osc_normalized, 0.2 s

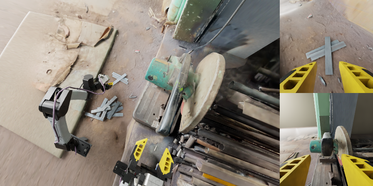R 257 -202 597, 100 0 3, 0 -100 -1, 62. L 491 218 85, 76 -39 -52, -47 -88 -3, 43. Camera 302 -130 981, 22 10 -97, 42 -91 0

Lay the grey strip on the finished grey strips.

[0.000, 0.000, 0.000, 0.000, 0.000, 0.000, -0.32, -0.001, 0.001, -0.008, -0.001, 0.004, -0.007, 0.06]
